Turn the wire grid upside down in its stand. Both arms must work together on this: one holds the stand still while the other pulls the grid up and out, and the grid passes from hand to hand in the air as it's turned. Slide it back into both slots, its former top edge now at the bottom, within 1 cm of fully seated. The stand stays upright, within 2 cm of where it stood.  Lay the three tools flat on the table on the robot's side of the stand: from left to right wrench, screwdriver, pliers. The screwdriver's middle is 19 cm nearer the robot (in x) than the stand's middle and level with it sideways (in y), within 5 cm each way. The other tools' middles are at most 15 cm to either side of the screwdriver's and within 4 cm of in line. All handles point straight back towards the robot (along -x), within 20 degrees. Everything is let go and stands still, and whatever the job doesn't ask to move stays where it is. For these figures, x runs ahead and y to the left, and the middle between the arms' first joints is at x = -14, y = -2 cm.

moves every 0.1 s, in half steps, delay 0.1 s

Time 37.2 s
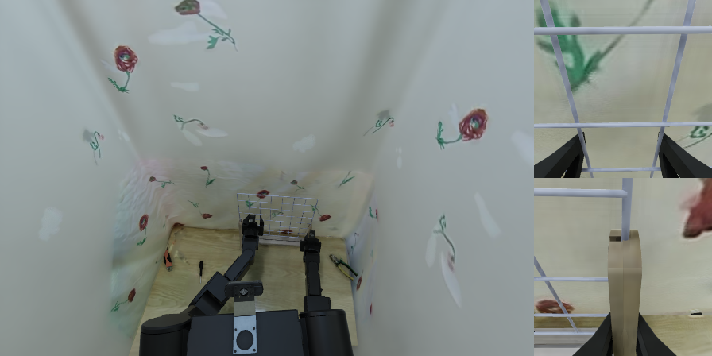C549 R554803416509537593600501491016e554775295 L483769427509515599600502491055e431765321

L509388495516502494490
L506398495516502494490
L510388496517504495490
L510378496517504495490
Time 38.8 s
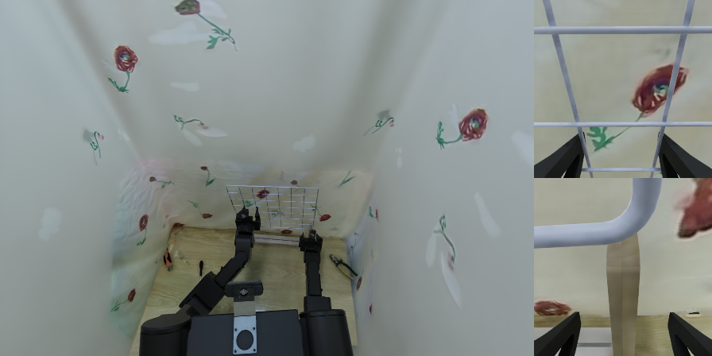C549 R554803416509538592600501490075e554775292 L479741414510506599599489490055e423764320

R489478421 L493508483498500470490
R485474420 L498506483499500469490
R480464427507500502500 L503500482501500467490
R477458432507498502500 L504506480498502467490
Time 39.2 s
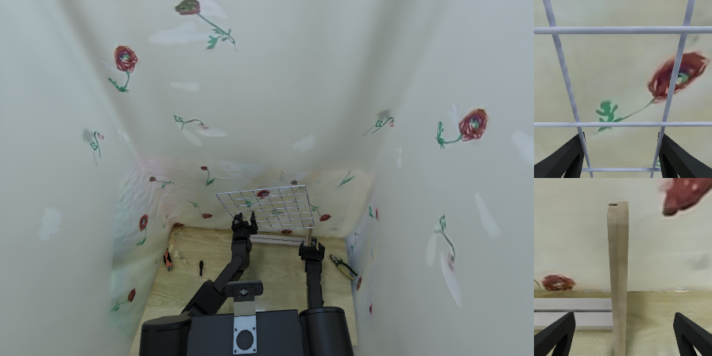C549 R553800401509538592599500490076e554776280 L476746412509506599596472493055e424769312

R471454440507500505500 L504506480499502469490
R463444450509500508500 L501504483499500469490
R454438457509500510500 L504502483498500467490e514512474
R451434471511500512500 L505502485501500467490e514510477
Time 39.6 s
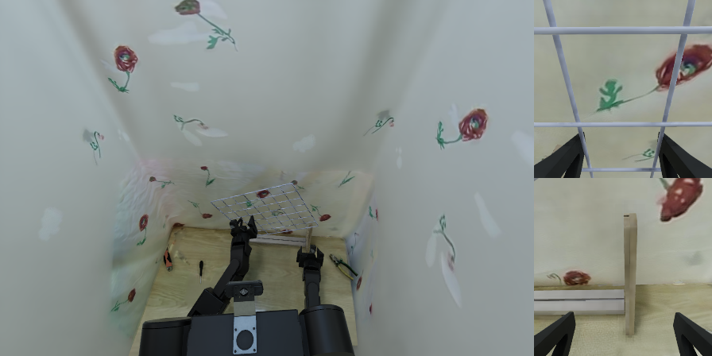C549 R548792391509535593599504489076e550776270 L475753409510508599589455495055e427772305

R446432484513500512500 L507498486500500470490
R439430495513498512500 L505504488499500469490
R438432496512498513500e479502500 L511502488501500467490
R444434496512500513500e486502505 L509504489499500469490
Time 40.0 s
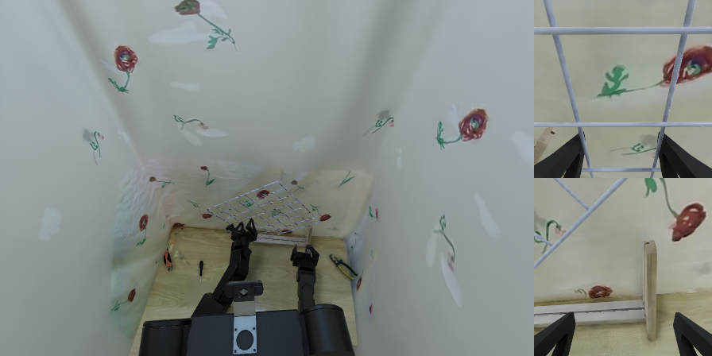C549 R540780389508529595599512488076e544777267 L475756407511507599580440495055e429774301

R438432499513496512500 L508508491498500470490e512506484
R439430500513498515500 L509510492496500471490e509504486
R439428503513500515500 L509510492497500473490
R442426503515500514500e486504523 L509512492498500470490
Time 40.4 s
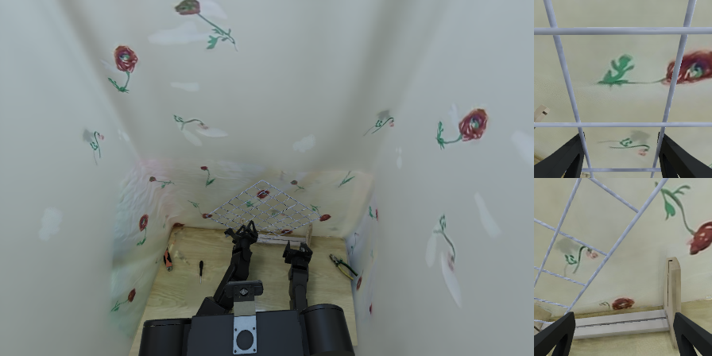C549 R531771389506525597597520489076e540777268 L476758406512507599569428497055e431775297

R443420508515500514500e498504534 L509516492495500470490
R437416510516494512500 L512514492496500471490e508504488
R447416507518498511500 L509510492498498470490e502502490
R446422505515500514500e481502538 L509502495500502484490
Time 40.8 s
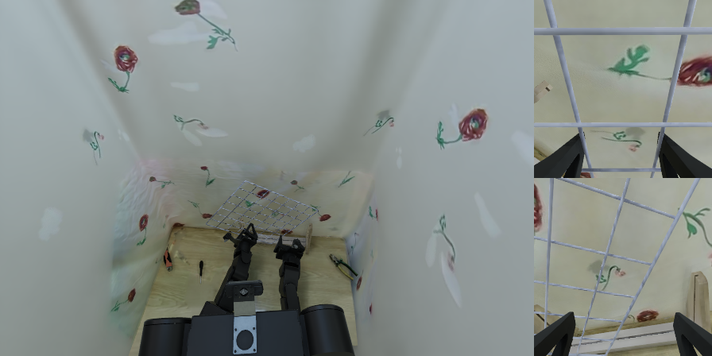C549 R521758389505518598595529490076e536777273 L477763405511507599553415500055e433776293

R440422505515498516500e487502546 L509496495502502493490
R437416507518496511500 L506492498
R449420505516498512500 L506492498e485496510
R442424503513498515500e476498551 L506492498e479496513
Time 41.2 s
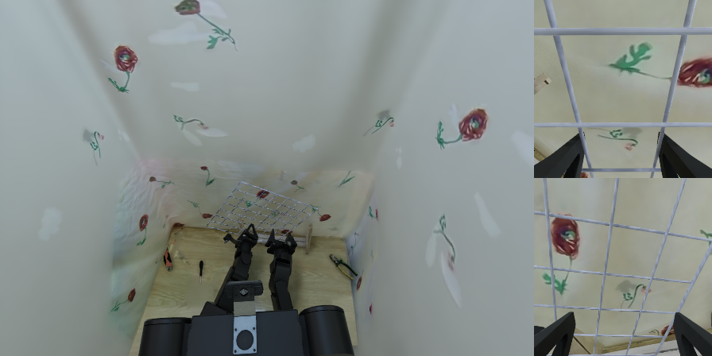C549 R511747390504511599592538492076e532778280 L477765404511508599550413501055e432776293

R447424504515500514500e491498559 L506490498
R459438505515496505500 L503480503
R476456500510498505500 L503478503
R477460499507500505500e506496540 L501482504
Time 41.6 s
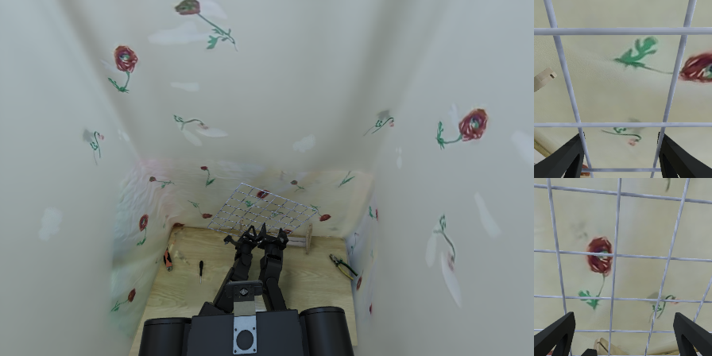C549 R504738391504506600590544493076e529777288 L477765404512508599551414501055e430775294

R472452501509500508500e512496553 L500486503e479494519
R469448504513494502500 L503494500e478494517
R483470499507498502500
R487478498e519496534
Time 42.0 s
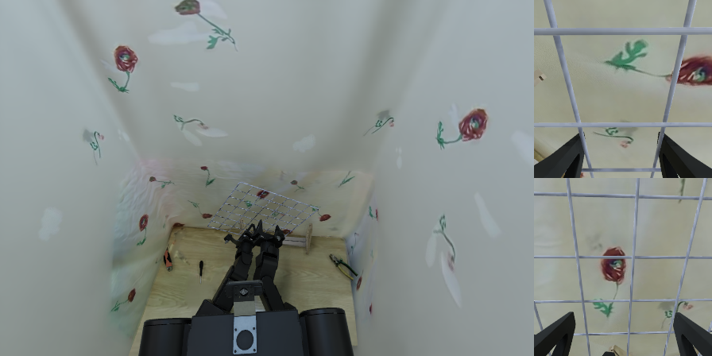C549 R500733391504504600588548494076e529776294 L478763404513506599550413499055e428775296

R486476499505498503500e526494544 L497504500
R481466503510494499500
R490478501506498500500
R489480499e514492533 Le484496512
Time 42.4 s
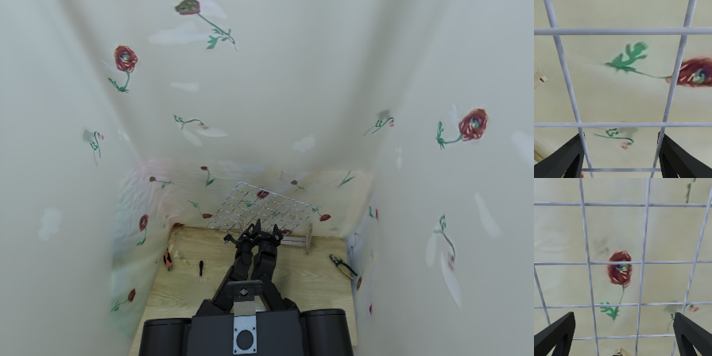C549 R498730391504502600587549495076e531776299 L478763404512506599550413499055e428775296

R490480501e515494532 Le485496510
R489480502507496499500
R497494500 L501496501
hold
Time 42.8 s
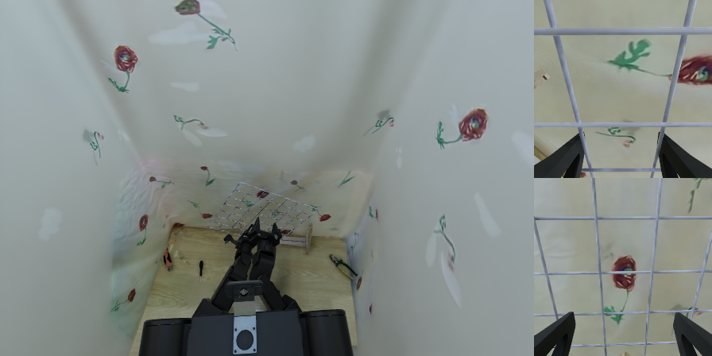C549 R498728391505500600586550495076e532775302 L478764404513507599550413500055e426774297

hold
hold
hold
hold
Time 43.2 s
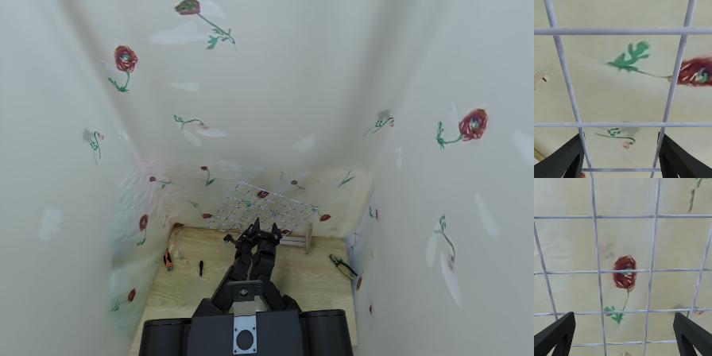C549 R497728391505501600586550496076e532775302 L477764404512507599550413500055e426774297

hold
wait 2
R499502517501498499500
R498506537500496500500
R504504531
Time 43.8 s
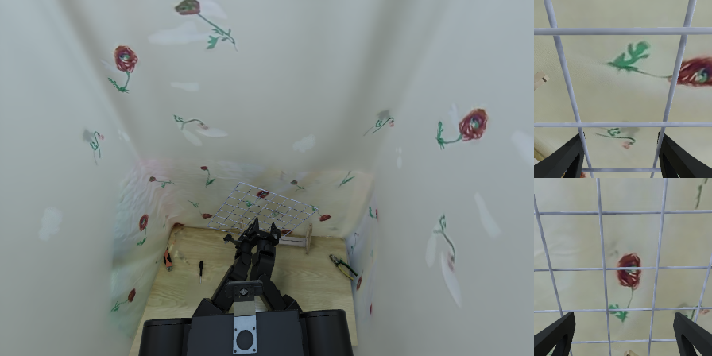C549 R496728393501500600586552500076e534774304 L478764404512507599550413500055e426774297

R506508534e527488543
R504516534497500497500e533486540
R499508538501496492500
R499508523
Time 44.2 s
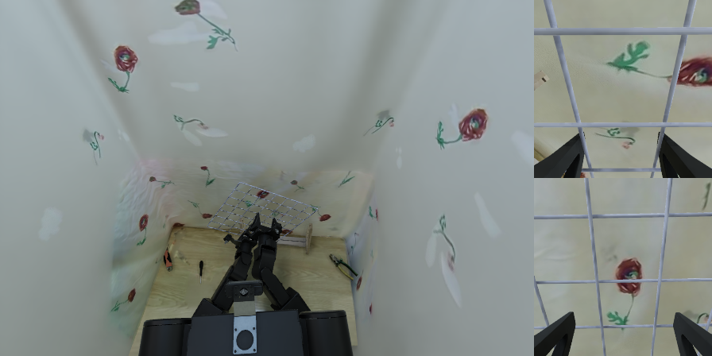C549 R496728398499499600586551501076e537773310 L478763404512507599550413499055e426774297

R502512520
R506510522
R506508524e517488528
R504508523497500497500e521488530
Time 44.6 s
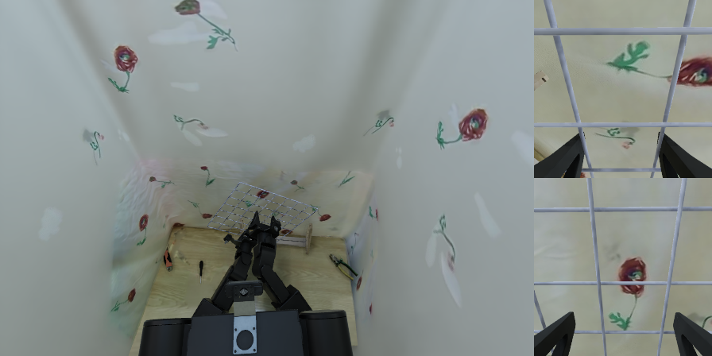C549 R496729400499500600586552501076e538772311 L478763404512507599550413499055e426774297

R500504524500498494500
R497508521
R502512517497502497460
R503506513499502499460
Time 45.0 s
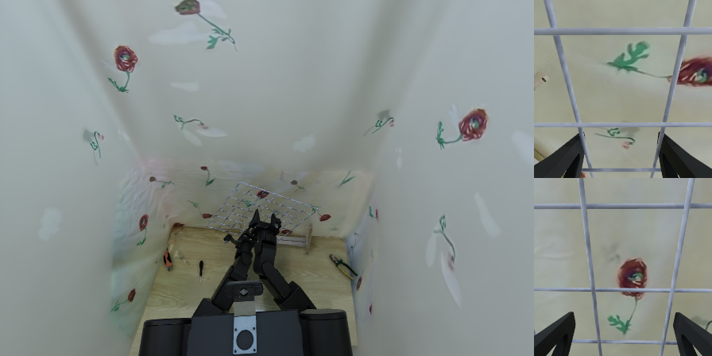C549 R496730403498500600586551502062e541771315 L477763404512506599550413499055e426774297

R502504509499502499460
R501502507499502499460 L501504499
R501502507499502499460 L501504499
R501502507500502500460
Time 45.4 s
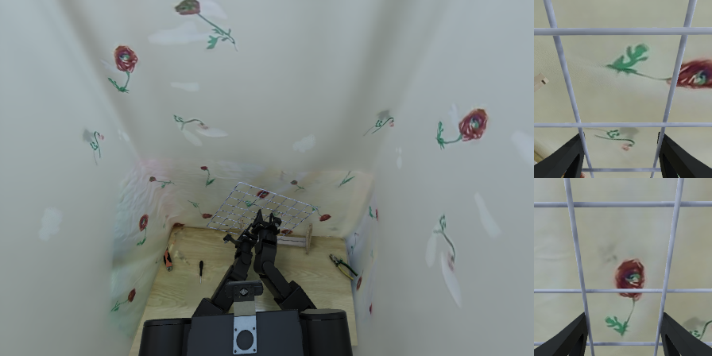C549 R497730403498500600586551501054e541771315 L477763404512506599550413500055e426774297

R498500507
R497502505
R498502507
R500502506
R500502506
R497502505
R497502505
R500502506
R500502506 L501502499497500500522
R500502506 L501502499499500499522
L501500499500500500520
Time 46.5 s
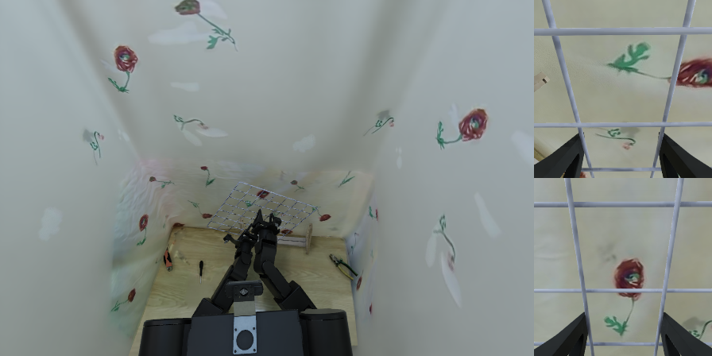C549 R496731404499501600587550500054e541771315 L478762404513506599550413499073e426774297

R501492499 L497510500
R500492497 L497508500
R499494499 L497506500
R499494499 L500506500
R499494499 L496504474
R499496499 L492502446
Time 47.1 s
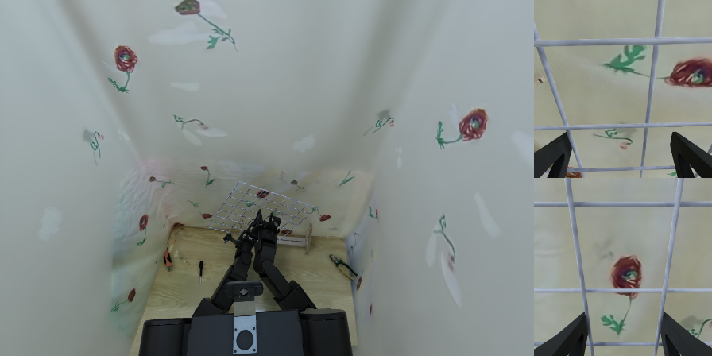C549 R497732405499502600587549500054e541770316 L478762404512506599550413499076e426775295

R497492500501500483490 L490500426
R494490500501500467490 L488504420
R493486504501500459490 L483510427504504510500
R500494506498502456490e542470548 L483514430508508515500
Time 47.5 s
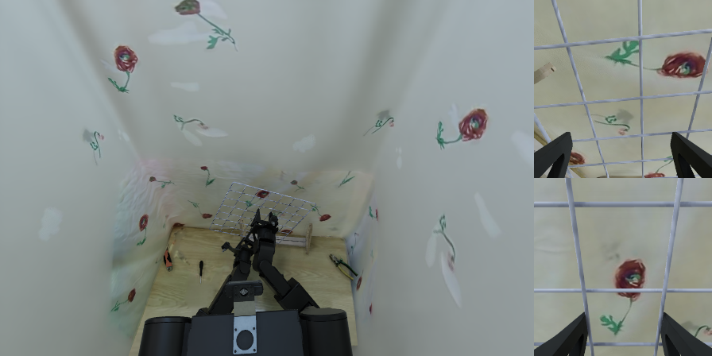C549 R495729404499502600592538500054e543769319 L477761392513505599550413498076e423776288

R500500506498502456490 L481528445509512522500
R500500506501502456490 L483534459510514526500
R501502507500504457490 L482536471511514528500
R501504507498504456490 L482542473508514527500
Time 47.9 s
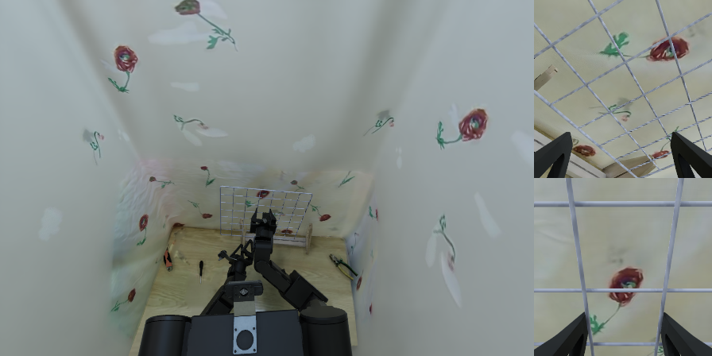C549 R494727405502503600600507498054e549763328 L474762383523496597561423483076e410773282

R501504510500502457490 L483548472507514529500
R504506510501504456490 L482554473508514530500
R505508509498504456490 L482554473507514529500
R504508510498504456490 L480554475507514529500e454480487
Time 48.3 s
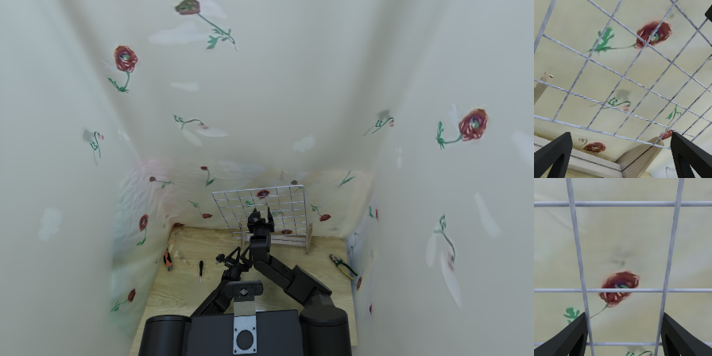C549 R493726405503502600598482497054e552760332 L473766379533493594569434470076e400770282

R506506510501504456490 L482550476510514529500e457480490
R508508512500504457490 L479552479507512529500
R509510510500504457490 L477554483505512530500
R509510510501504459490e523484511 L475546493508514530500
